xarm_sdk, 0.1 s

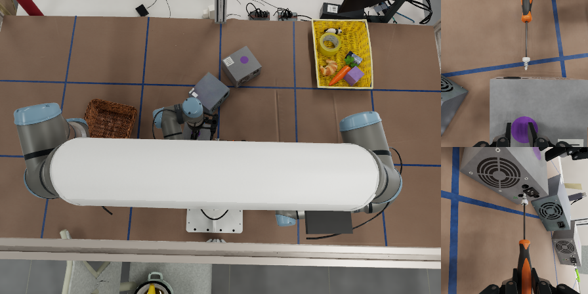R 271 -129 65, 79 15 -60, 61 -7 79, 24. L 323 92 107, 0 0 -100, -99 17 0, 27. Camera -147 -9 1627, 25 -1 -97, 1 -100 1
right.set_servo_cartesian([270.9, -129.0, 64.5, 127.4, -8.3, 94.5])
right.set_gripper_position(230)
left.set_servo_cartesian([323.1, 91.7, 107.2, -179.8, 0.1, -99.6])
left.set_gripper_position(261)

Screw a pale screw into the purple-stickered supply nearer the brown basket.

right.set_servo_cartesian([273.1, -122.1, 64.4, 127.3, -8.3, 94.5])
right.set_gripper_position(3)
left.set_servo_cartesian([320.3, 100.6, 98.3, -179.9, 0.4, -99.5])
left.set_gripper_position(263)
